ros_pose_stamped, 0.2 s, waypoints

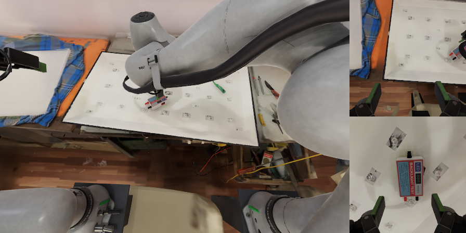R 480 126 121, -3 5 -100, -83 -56 0, 80. L 347 413 411, 49 2 -87, 2 -100 -2, 91. Camera 69 -1 706, 44 4 -90, 4 -100 -2
right_pose: {position: {x: 0.4803, y: 0.1260, z: 0.1207}, orientation: {x: -0.883, y: 0.468, z: 0.026, w: 0.015}}
right_gripper: {position: 0.0799}
left_pose: {position: {x: 0.3475, y: 0.4131, z: 0.4111}, orientation: {x: -0.967, y: -0.008, z: -0.254, w: 0.011}}
left_gripper: {position: 0.0908}

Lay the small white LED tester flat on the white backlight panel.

right_pose: {position: {x: 0.4730, y: 0.1242, z: 0.1272}, orientation: {x: -0.881, y: 0.471, z: 0.038, w: 0.014}}
right_gripper: {position: 0.0803}
